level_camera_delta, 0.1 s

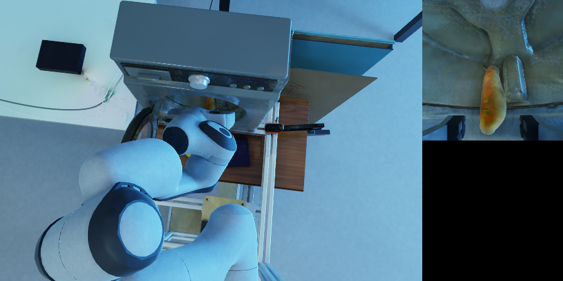R -18 919 267, 24 84 49, 97 -21 -12, 49. Camera 1081, 0 98 19, 100 0 0

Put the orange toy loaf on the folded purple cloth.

R505520511500500499501
